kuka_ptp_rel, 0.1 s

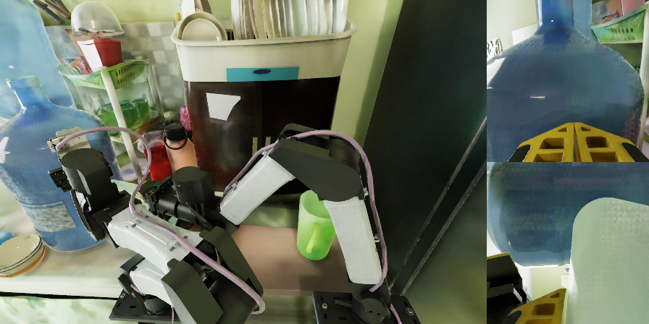R joints 75 113 59 53 6 90, 159 302 212, 36 93 -1, 0 -1 -100, 9. L joints 58 26 17 22 11 -3, 166 439 321, 67 71 22, 73 -68 0, 0. Camera -259 1 559, 85 8 -52, 7 -100 -3

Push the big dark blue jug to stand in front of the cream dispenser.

R: PTP_REL {A1 -0.09, A2 0.50, A3 0.83, A4 -0.35, A5 -0.09, A6 0.00}
R: GRIP(0.0)
L: PTP_REL {A1 -0.14, A2 1.32, A3 0.09, A4 1.20, A5 -0.14, A6 0.03}
